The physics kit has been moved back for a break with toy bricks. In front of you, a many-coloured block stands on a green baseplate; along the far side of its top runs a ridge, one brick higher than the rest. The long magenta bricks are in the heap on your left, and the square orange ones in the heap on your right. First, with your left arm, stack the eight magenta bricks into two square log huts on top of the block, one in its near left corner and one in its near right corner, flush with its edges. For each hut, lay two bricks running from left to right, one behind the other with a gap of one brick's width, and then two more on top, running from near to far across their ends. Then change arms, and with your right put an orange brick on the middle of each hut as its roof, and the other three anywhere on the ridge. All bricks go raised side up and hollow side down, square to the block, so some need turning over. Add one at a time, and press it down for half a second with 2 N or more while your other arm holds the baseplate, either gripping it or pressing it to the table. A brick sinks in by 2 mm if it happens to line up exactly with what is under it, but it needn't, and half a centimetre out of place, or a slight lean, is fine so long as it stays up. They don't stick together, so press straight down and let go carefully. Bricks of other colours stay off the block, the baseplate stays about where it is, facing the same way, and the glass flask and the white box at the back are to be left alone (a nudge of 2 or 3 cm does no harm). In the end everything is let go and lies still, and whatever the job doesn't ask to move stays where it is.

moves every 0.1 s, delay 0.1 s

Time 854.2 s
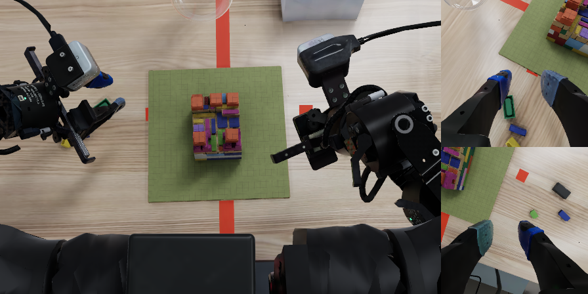C572 R524678314485593534592500540023e565639255 L461691330568561540550500414029e414625269

hold
hold
hold
hold
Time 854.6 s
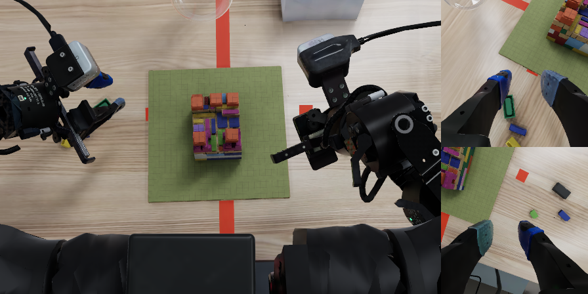C572 R524678314485593534592500540023e565639255 L461691330568561540550500414029e414625269

hold
hold
hold
hold
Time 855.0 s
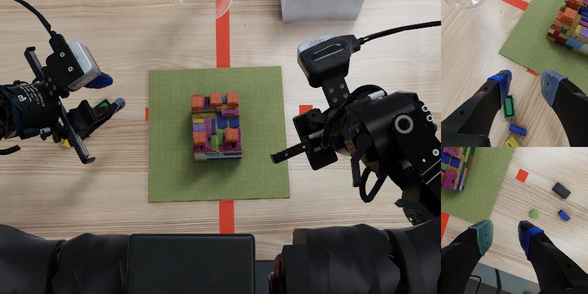C572 R524678314485593534592500540023e565639255 L461691330568561540550500414029e414625269

done
